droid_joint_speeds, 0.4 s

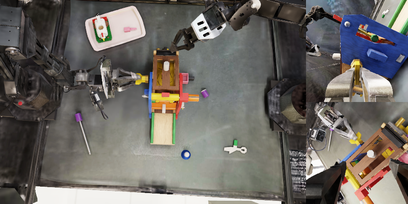R joints -20 -7 13 -158 -49 -159, 100 -30 257, -8 64 -76, 60 -59 -55, 62. L joints 8 18 71 4 -85 67, 41 94 116, 5 -100 -7, -39 4 -92, 7. Camera -225 26 863, 25 2 -97, 5 -100 0

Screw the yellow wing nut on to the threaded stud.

[0.00, 0.00, 0.00, 0.00, 0.00, 0.00, 0.00, -0.05, 0.14, -0.02, -0.09, -0.18, 0.73, 1.00]
